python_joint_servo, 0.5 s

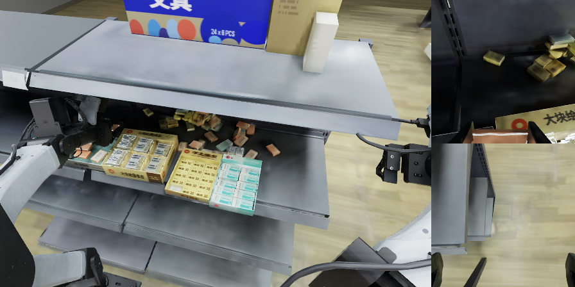R joints -41 89 111 -87 -19 -36, 277 -399 186, 51 -2 -86, -2 -100 1, 98. L joints 26 68 49 -10 30 15, 365 315 97, 90 -12 -42, -13 -99 1, 40. Camera -76 -99 557, 68 16 -72, 23 -97 0
right.servo_j([-0.718, 1.559, 1.939, -1.517, -0.330, -0.628])
right.gripper.move(0.098)
left.servo_j([0.451, 1.193, 0.848, -0.167, 0.528, 0.264])
left.gripper.move(0.040)

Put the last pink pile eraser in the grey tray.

left.servo_j([0.617, 1.495, 1.212, -0.696, 0.338, 0.470])
left.gripper.move(0.026)
